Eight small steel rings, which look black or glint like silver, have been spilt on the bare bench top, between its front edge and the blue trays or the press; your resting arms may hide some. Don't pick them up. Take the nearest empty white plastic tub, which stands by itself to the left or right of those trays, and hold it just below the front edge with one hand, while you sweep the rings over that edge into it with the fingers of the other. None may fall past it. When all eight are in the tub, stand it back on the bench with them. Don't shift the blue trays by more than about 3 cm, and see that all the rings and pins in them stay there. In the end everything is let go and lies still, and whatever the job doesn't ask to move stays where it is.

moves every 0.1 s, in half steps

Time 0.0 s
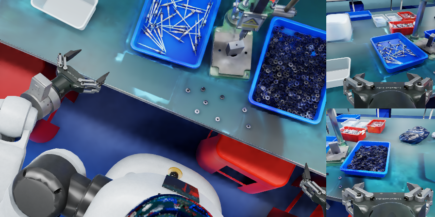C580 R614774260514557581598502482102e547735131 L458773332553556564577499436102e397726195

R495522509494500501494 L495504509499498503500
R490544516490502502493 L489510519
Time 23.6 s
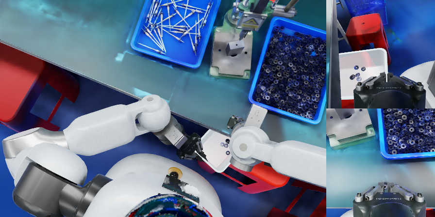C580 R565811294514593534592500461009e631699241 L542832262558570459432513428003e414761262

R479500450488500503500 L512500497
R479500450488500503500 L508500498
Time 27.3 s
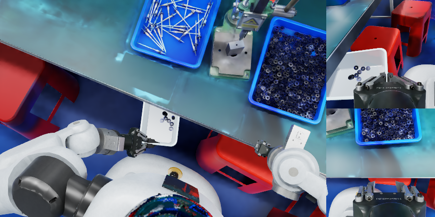C580 R579786271510597522592499461051e641687201 L500832278571570505494513401003e381730232

L401498529500450500497
L401498529498450501497
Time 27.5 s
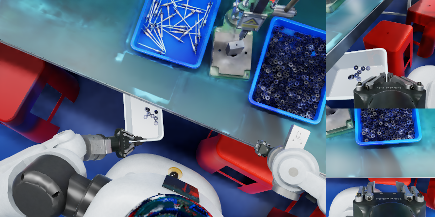C580 R579786271510597522592499461051e641687201 L489832281569570518512513402003e379723224

L400498532500450500497
L400498532500452500497
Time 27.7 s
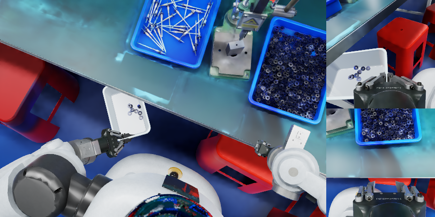C580 R579786271510597522592499461051e641687201 L479832285565570530530512405003e380718215

Re501486506 L397502531498450501497
Re501486506 L396502533501450502497
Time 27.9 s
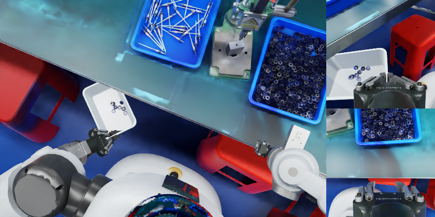C580 R579786271510597522592499461051e642686202 L469832288558570541547512413003e381714208

L397500531501450502497
L398500532500450500497
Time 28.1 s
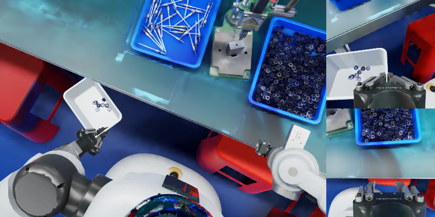C580 R579786271510597522592499462051e642685202 L458832292549570551563512423003e385712201

L410492529500456500497
L417484526501462502497e535486448
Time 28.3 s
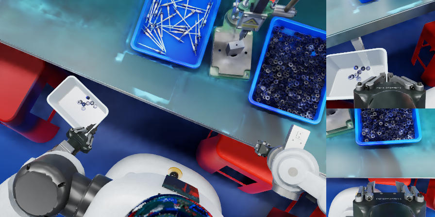C580 R579786271510597522592499461051e642685202 L449831295541570558574512434003e388710196

L435462522501470502497e527474454
L447442523500476500497
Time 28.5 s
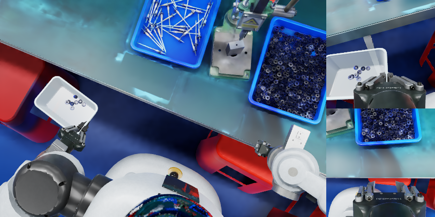C580 R579786271510597522592499461051e642685202 L442827296534571562580512442003e390707191

L465410523502484499497
L474388521503490501497
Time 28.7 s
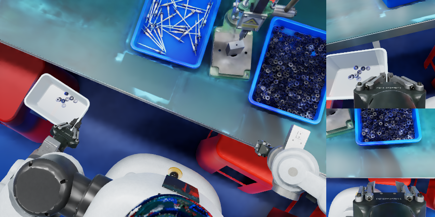C580 R579786271510597522592499461051e642685202 L438818298530571564584512446003e391701189

Re500488504 L483386530502494499497
Re501486506 L488392541502494499497
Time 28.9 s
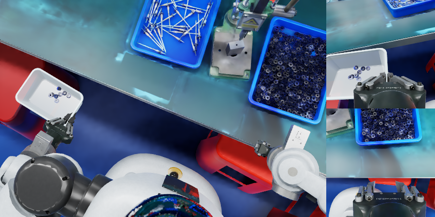C580 R579786271510597522592499461051e642684202 L436807301528571564585512449003e391694187

L496416557
L505434571503498501497
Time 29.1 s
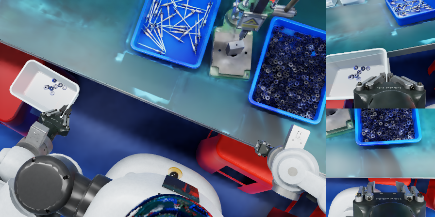C580 R579786271510597522592499461051e642684203 L435800307527571565586512450003e390693188

L513458598
L520472617504498500497
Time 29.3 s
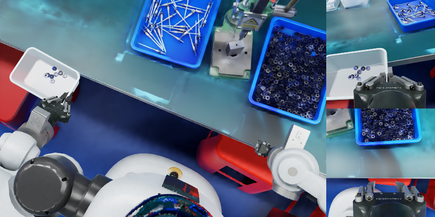C580 R579786271510597522592499461051e642684203 L437797317527571565586512451003e386699193

L520482628e467604584
L517490627504498503497
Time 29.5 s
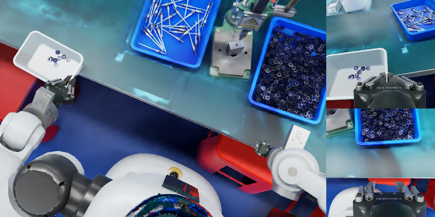C580 R579786271510597522592499461051e641684203 L439795330526571566587513452003e383710203

L515492630
L518494628e466560635
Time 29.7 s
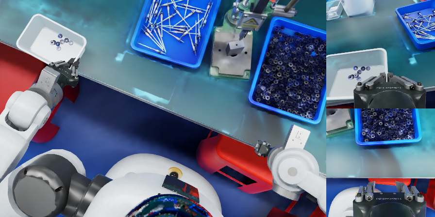C580 R579786271510597522592499461051e641683203 L441794343525570566587514452003e380719215

L515496630503498501497e469538645
L513498626
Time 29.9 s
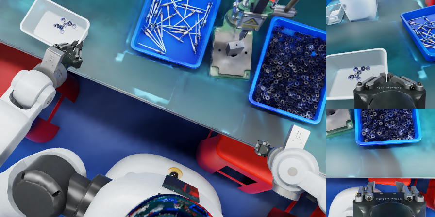C580 R579786271510597522592499461051e641683203 L443794357525570567587514453003e378723230

L512502614502498504497
Re500488504 L508502607e491502621
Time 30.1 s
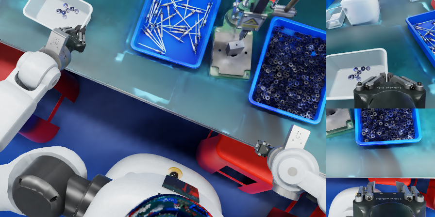C580 R579786271510597522592499461051e641683203 L445794368524570567587515453003e377726242

Re500488504 L506518579e489480603
L499528560
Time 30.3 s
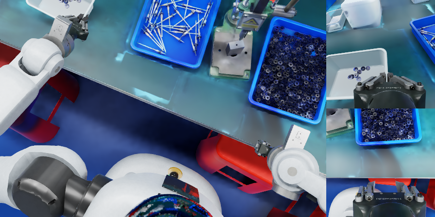C580 R579786271510597522592499461051e641682203 L446796376524569568587516453003e376724252

L498548528498498501497
L497546517e495482540
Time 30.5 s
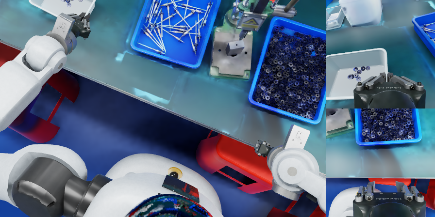C580 R579786271510597522592499461051e641682203 L446800378524570568587515454003e377724256

L495536504e488466536
L495520503
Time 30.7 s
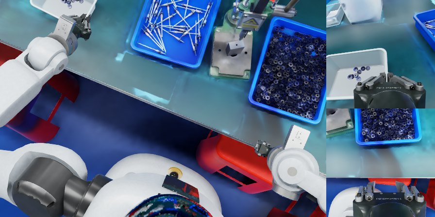C580 R579786271510597522592499461051e641682203 L446804379523570568587515454003e376721259

L498510501
Le497492508
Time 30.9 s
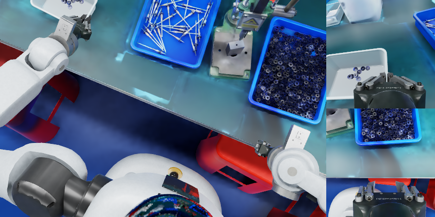C580 R579786271510597522592499461051e641682203 L446804379523570568587516454003e376721259

Le497490508
hold
